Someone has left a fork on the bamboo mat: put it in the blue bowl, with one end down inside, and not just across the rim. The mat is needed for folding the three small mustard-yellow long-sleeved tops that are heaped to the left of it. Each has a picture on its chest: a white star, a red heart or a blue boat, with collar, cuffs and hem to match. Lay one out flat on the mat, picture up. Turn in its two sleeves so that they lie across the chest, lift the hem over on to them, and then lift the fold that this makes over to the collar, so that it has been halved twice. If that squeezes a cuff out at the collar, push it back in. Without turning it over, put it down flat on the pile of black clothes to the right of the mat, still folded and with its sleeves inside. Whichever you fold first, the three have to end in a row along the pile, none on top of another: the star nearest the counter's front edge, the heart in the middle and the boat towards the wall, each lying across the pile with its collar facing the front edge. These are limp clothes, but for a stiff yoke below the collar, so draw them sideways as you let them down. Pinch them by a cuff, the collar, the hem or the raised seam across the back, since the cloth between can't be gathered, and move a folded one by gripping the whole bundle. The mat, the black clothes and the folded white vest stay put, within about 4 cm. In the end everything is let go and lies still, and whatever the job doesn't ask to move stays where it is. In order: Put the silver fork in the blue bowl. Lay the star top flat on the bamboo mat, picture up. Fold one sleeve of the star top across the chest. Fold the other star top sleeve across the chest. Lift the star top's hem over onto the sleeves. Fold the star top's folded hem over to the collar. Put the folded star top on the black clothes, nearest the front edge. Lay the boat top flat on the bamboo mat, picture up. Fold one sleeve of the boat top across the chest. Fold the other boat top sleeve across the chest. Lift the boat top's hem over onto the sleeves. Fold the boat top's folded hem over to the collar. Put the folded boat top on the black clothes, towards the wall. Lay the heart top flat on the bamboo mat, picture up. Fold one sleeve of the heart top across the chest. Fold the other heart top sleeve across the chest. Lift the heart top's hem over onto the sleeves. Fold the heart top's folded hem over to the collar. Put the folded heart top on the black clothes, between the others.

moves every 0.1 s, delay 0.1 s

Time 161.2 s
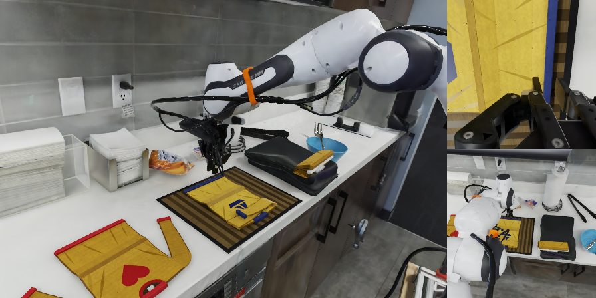C525 R504623475501600500429501571023e585514397

R492503497
R495503498
R498502499
hold
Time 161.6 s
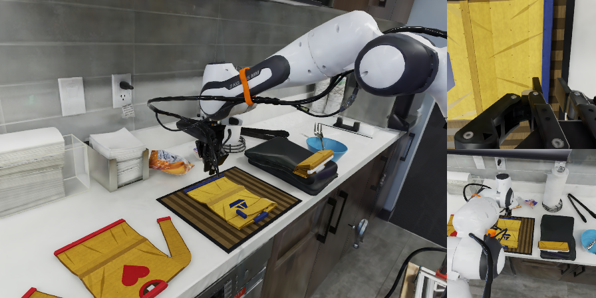C525 R502624474500600499430501572023e583515397

R502499501
R502499501
hold
hold
